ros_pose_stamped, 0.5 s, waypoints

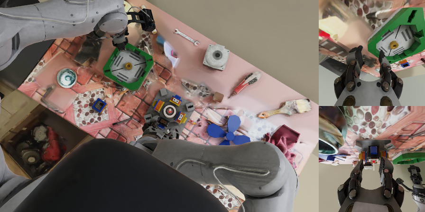R 274 45 75, 48 3 -87, -5 100 1, 47. L 440 320 66, 0 0 -100, -67 -74 0, 42. Camera 198 8 1078, 13 8 -99, 54 -84 0
right_pose: {position: {x: 0.2745, y: 0.0448, z: 0.0746}, orientation: {x: -0.021, y: 0.968, z: 0.013, w: 0.250}}
right_gripper: {position: 0.0469}
left_pose: {position: {x: 0.4403, y: 0.3195, z: 0.0655}, orientation: {x: 0.933, y: -0.359, z: 0.002, w: 0.002}}
left_gripper: {position: 0.0424}

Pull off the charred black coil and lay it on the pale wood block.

right_pose: {position: {x: 0.2740, y: 0.0501, z: 0.0729}, orientation: {x: -0.027, y: 0.966, z: 0.008, w: 0.257}}
right_gripper: {position: 0.0473}
left_pose: {position: {x: 0.4402, y: 0.3186, z: 0.0709}, orientation: {x: 0.933, y: -0.359, z: 0.003, w: 0.002}}
left_gripper: {position: 0.0434}
